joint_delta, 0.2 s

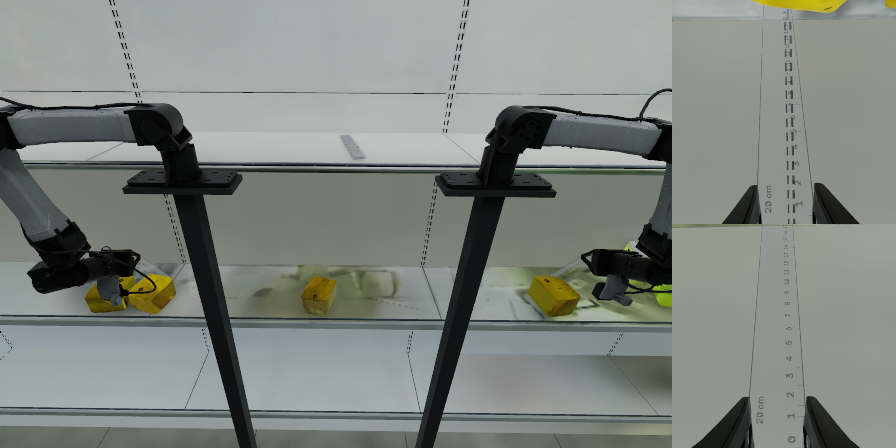R joints -92 184 108 -17 -64 87, 138 -705 -277, 90 0 -44, 1 100 1, 27. L joints 96 180 77 0 63 -76, 123 575 -283, 90 -1 -43, 0 100 -2, 27. Camera -614 -1 255, 87 1 -50, 1 -100 0

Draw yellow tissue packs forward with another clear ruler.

R498495496495505495490 L501494504497493500489
